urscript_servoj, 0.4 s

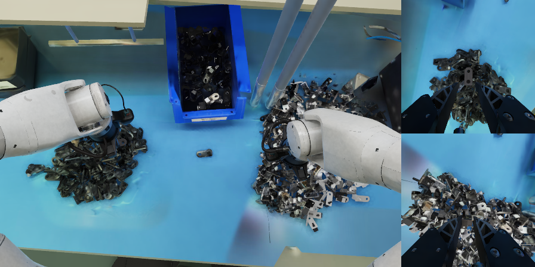R joints -137 59 103 -111 50 13 32, 357 -237 89, 0 0 -100, 96 27 0, 21. L joints 137 54 -107 -107 -83 37 -24, 377 251 107, 0 0 -100, -90 -43 -1, 34. Camera 149 -11 974, 29 2 -96, 7 -100 0
servoj([-2.3930, 1.0323, 1.8003, -1.9403, 0.8655, 0.2304, 0.5662]) # right
rq_move(191) # right
servoj([2.3905, 0.9465, -1.8678, -1.8694, -1.4415, 0.6510, -0.4125]) # left
rq_move(149) # left

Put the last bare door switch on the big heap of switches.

servoj([-2.4600, 1.0365, 1.8019, -1.9100, 0.8580, 0.2310, 0.5281]) # right
rq_move(216) # right
rq_move(146) # left
